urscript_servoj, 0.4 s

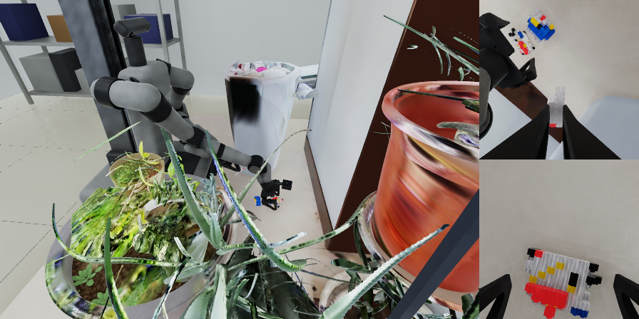R joints 1 -37 15 -63 -25 42 11, 524 -22 25, 43 0 -90, -17 -98 -8, 89. L joints 25 47 -44 -139 -117 17 -59, 335 54 143, 67 -3 -74, -55 65 -52, 12. Camera 430 -843 818, -8 82 -56, 100 10 0
servoj([0.0237, -0.6452, 0.2650, -1.1010, -0.4388, 0.7269, 0.1874]) # right
rq_move(2) # right
servoj([0.4345, 0.8191, -0.7633, -2.4271, -2.0418, 0.2946, -1.0355]) # left
rq_move(222) # left

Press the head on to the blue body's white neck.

servoj([-0.1316, -0.6113, 0.3942, -0.8745, -0.4105, 0.5972, 0.2125]) # right
rq_move(0) # right
rq_move(236) # left
